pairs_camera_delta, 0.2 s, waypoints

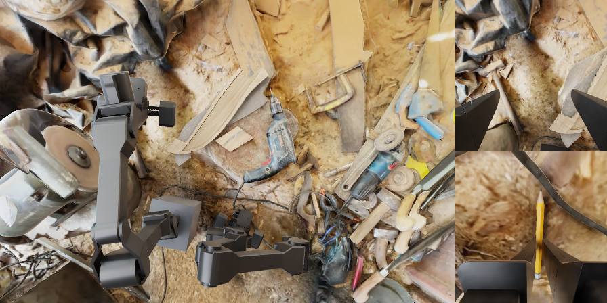R 40 292 1062, 5 2 100, 90 42 -5, 5. L -227 -125 739, -6 -36 93, 99 9 9, 85. Camera 903, 0 -12 -99

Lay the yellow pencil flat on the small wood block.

R: rotation rx=+0.0 ry=+0.1 rz=-0.1 grip=-5 | L: position x=+2 y=-1 z=+1 rotation rx=-0.2 ry=+0.1 rz=+0.7 grip=+1
